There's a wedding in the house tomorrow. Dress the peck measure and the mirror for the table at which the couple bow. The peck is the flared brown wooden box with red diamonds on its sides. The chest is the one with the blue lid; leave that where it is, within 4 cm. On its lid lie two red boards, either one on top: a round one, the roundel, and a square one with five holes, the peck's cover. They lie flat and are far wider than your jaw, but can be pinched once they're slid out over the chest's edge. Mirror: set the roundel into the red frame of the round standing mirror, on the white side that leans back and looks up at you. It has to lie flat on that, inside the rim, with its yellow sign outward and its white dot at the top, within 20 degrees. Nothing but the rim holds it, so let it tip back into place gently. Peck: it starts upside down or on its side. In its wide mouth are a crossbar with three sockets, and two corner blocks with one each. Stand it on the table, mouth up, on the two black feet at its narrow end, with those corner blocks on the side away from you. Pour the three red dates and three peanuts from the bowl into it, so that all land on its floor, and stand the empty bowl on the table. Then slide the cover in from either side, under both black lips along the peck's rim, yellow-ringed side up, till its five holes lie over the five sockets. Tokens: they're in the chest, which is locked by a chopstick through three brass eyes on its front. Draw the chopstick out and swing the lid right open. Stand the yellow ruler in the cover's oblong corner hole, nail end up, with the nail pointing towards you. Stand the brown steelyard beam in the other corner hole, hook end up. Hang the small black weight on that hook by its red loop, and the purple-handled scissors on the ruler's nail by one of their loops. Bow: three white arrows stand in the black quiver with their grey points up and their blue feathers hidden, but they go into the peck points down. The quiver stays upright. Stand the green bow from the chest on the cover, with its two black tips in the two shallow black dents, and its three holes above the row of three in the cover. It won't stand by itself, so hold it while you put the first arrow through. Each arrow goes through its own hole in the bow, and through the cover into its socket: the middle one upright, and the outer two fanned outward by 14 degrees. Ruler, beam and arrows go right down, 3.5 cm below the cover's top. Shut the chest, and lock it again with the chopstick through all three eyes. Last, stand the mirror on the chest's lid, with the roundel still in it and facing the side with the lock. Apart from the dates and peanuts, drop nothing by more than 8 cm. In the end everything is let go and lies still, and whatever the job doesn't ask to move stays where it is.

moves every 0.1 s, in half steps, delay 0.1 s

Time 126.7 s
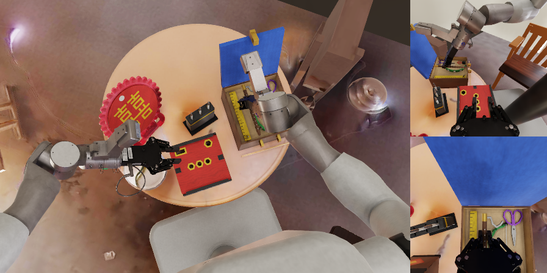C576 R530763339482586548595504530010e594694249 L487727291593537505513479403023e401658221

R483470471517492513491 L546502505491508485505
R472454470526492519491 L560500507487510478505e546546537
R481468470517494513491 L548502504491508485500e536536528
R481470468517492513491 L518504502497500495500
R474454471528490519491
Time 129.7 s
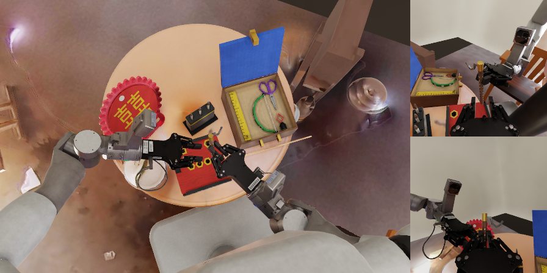C576 R502719295430484569567516572010e609687221 L496728292596526498506472404028e408663230

R498490501
R498490501
R498490501
R498490501
R498490501
R498490501
R498490501
R498494501
hold
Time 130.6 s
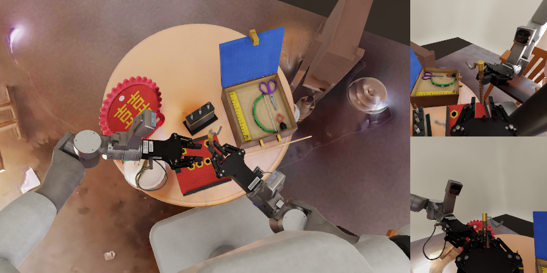C576 R502718295429483569567516573010e609687221 L496728292596526498506472404028e408663230

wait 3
L512502501500498502500
L525506500500496502500
L530504495500496502500
L524504494
L516504494
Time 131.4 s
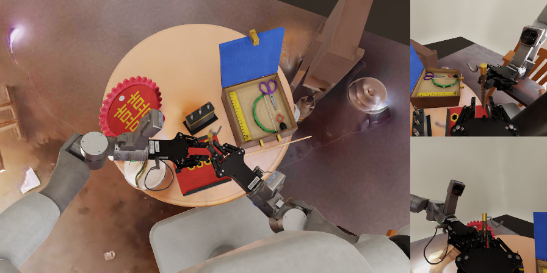C576 R502718296429483569567516573010e609687221 L501728292596528501509472404028e408663230

L516506496
L518508494
L516506494
L516506496
L511504497
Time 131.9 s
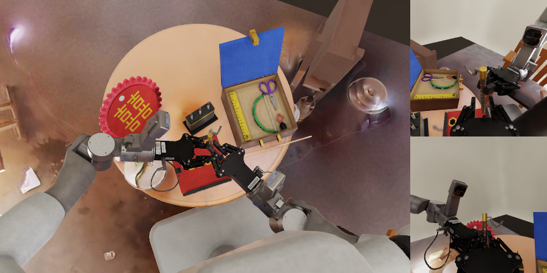C576 R502718296429483569567516573010e609687221 L504729292596528501509472404028e409664231

L505504495498500500472
L501504496498500501472
L500502498498500501483
L498502500500500500491
L498502500500498500491
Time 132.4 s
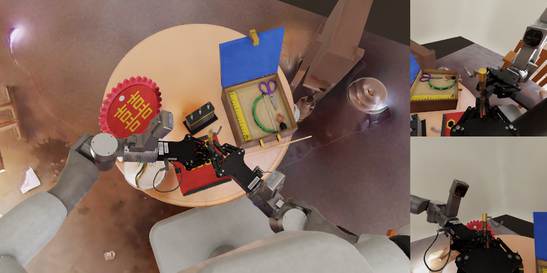C576 R502718296429483569567516573010e609687221 L505730292596528501509471405010e409664231

L498502500500498500491
hold
hold
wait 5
R502498500500500500515
R502498500500500500515
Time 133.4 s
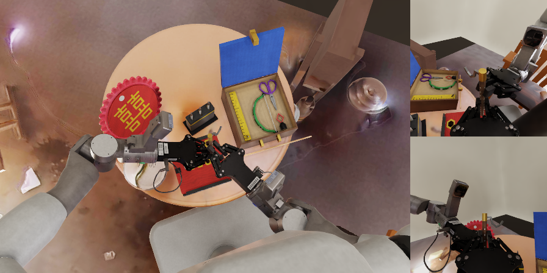C576 R502718295429483569567516573011e609687221 L505730292596528501510471405010e409664231

R501500502500500500513
R502504500
hold
R502504500
R502504500
R521512481
R541520461499500498500
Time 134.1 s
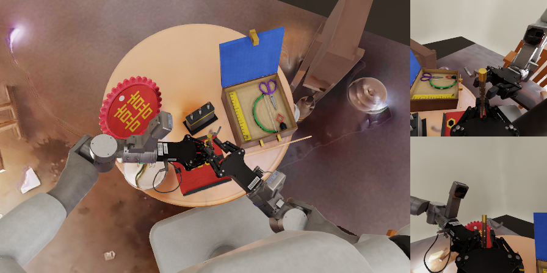C576 R503717294429482568567516573024e611686221 L505730292596528502510471405010e409664231

R544526457495498495500
R540540463491496487500 L492500508506502501491
R537550466488494482500 L482502516510504502491
R533550469487492484500 L481502520510502502491
R531548469489492485500 L492510531516504504491
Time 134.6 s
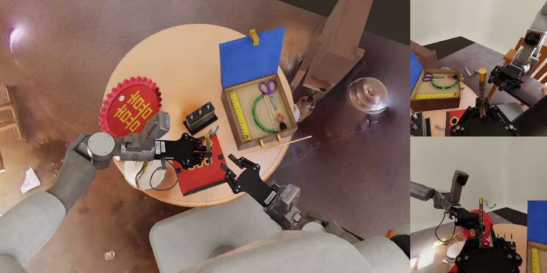C576 R513727285425494566565515574024e618680219 L502730294596529501509476403010e410665232

R534554465488492482500 L503520538523506506491
R531552469488492482500 L507518537522504503491
R528548472487492484500 L504518532518504502491
R523540475489494487500 L505520528516504504491
R520534476491494487500e513486497 L506518526514502503491
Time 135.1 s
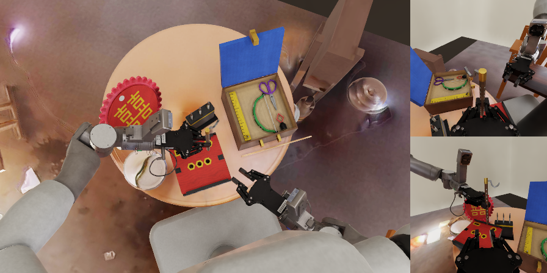C576 R520739278422511561562514577024e623675221 L503735301595532502504493400010e416666237

R518528480494494490500 L505514522510502502491
R516522487496496493500 L502512515508502502491
R510514494 L502514509
R505508497 L501516504
R502504499 L502516500
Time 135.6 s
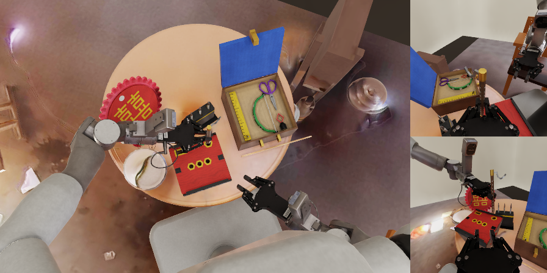C576 R522743275421517558560513579024e625673221 L503739305594534503503499400010e420668240

L502514500
L502514500
L502512500
L504512501
L502506500
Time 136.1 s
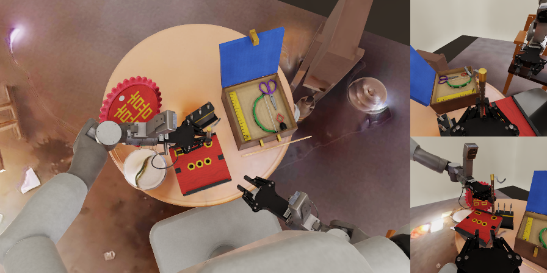C576 R522743275421517558560513579024e625673221 L503742305594534503503499400010e422670241

hold
hold
hold
L499502504502502499507
L499508506
L500512506
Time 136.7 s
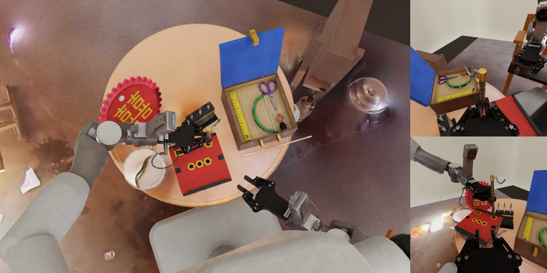C576 R522743275421517558560513579024e625673221 L503743305594533502502500400010e424671241

L501512502
L502510500
L502510500
L502506500
hold
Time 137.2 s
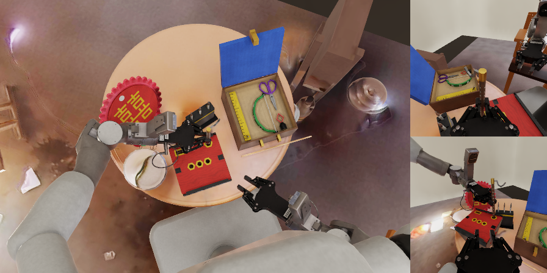C576 R523743275421517558560513579024e625673221 L503746306594533502502500400010e427673242

hold
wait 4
L500504500
L500510500
L500514498
L500516500
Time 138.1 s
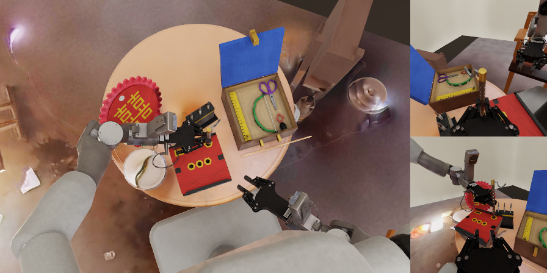C576 R523743275421517558560513579024e625673221 L503747306594533502502500400010e429674242

L500518500
L500520500
L500518500
L500518500
L500516500
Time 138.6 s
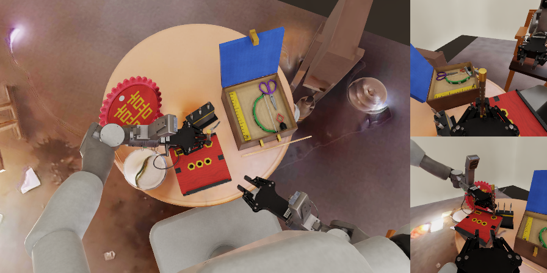C576 R523743275421517558560513579024e625673221 L503751306594533502502500400010e433676243

L500516500
L500514500
L500508500
hold
hold
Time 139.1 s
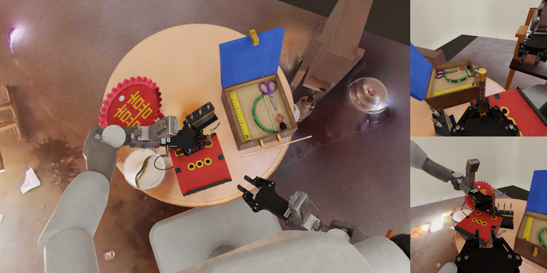C576 R523743275421517558560513579024e626672221 L503754306594533502502500400010e437677244

hold
R511502515485502494500 L498500500500500502514
R523504531470504486500 L498500500500500502512
R525492539469504486500 L480494499500502500508
R523490539470502486500 L459488500
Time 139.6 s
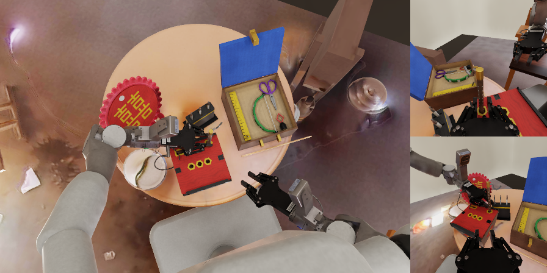C576 R527746280425534556564522573024e630667226 L503753305594533501501500400021e436677243

R519490540470502486500 L447484505
R518490544471502484500 L445482505
R513488547471502484500 L468488502
R510488552471502484500 L489494503
R507486555473502483500
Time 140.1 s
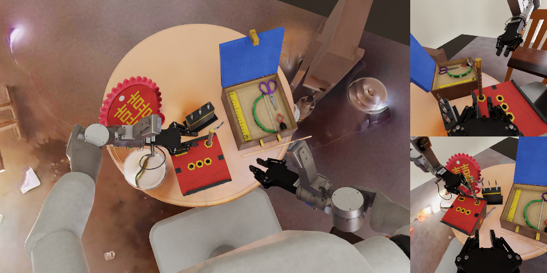C576 R532747289433560544571533563024e636659238 L494750305594533501501500400021e432676243

R504486557474502481500
R500486558476504481488
R496486563476504480489
R492488564476504480492
R489488569480504481500
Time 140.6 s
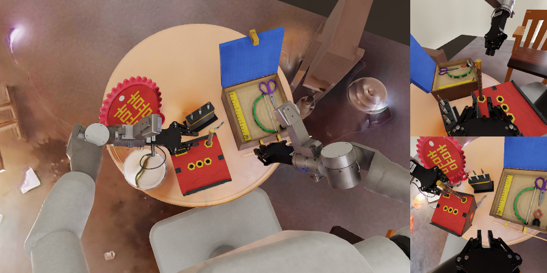C576 R535747298447581527578533553014e634662246 L494750305594533501501500400021e432675243

R485496568481506477500e432586532
R481502565481508477500e417588543 Le494490507
R473510557483510477500 Le494490507
R478520554484510473500 L500506494
R476538537487512472500e415538565 L503502497
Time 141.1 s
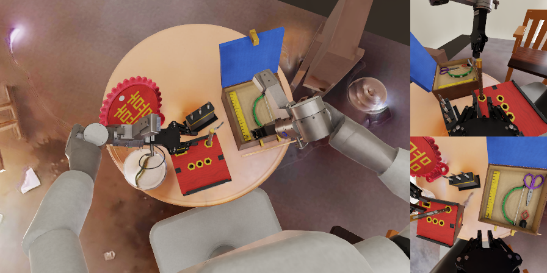C576 R534751311470595512588522542013e617679255 L493750306594533502502500400021e432674244

R480546532492512473500e430518563
R487532517496506483500
R492526508501506490500
R500530500502508490500e489496520
R500532494501506490500e492492523
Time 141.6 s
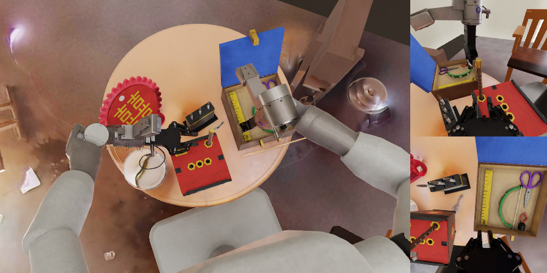C576 R531760315488599508594509533013e604685265 L494750305594533501501500400021e432674244

R502524499501504490500
R502518500501504494500
R498514500501502496500
R500514500501502496500e494494515
R498512500501504496500e496492517
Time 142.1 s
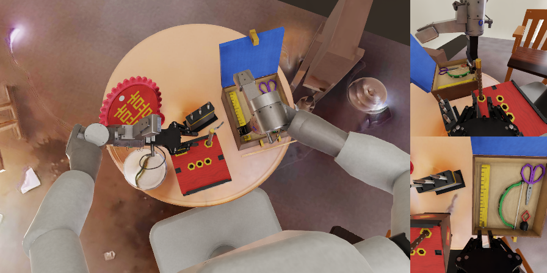C576 R532766314494599509595503530013e602685267 L494750305594533501501500400021e432674244

R501510502501502494500
R501510502 Le497492505
R498508500500502498500 Le496490507
hold
hold
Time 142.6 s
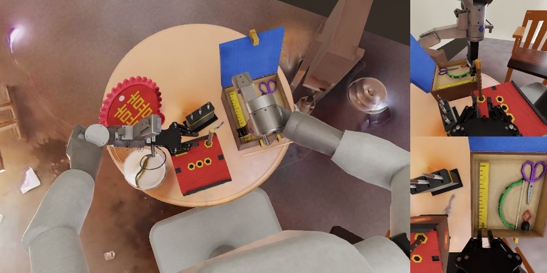C576 R532768314497600509596500528013e601684269 L494750305594533501501500400021e432674245

L499498504
L499498504
hold
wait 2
R502516500
R502530500
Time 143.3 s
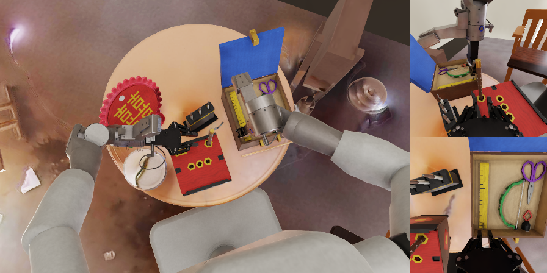C576 R532769314497600509596500528013e600685269 L494750305594533501501500400021e432673245

R502528499
R500522500
R498520501
R498518500
R498512501
